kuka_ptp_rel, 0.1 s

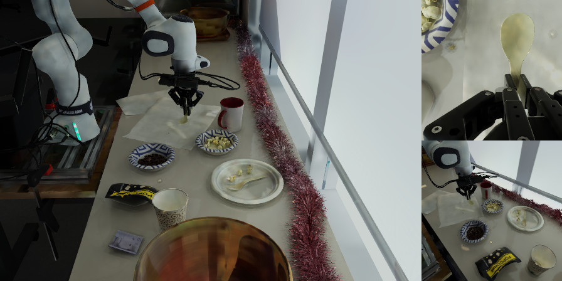R joints -17 -5 15 -155 4 151 -80, 412 -23 80, 1 1 -100, -96 27 -1, 11. Camera 463 -1282 738, 2 85 -53, 100 -3 0

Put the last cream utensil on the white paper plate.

PTP_REL {A1 -1.23, A2 1.67, A3 -1.56, A4 2.18, A5 -0.49, A6 -0.60, A7 0.17}
GRIP(0.1)
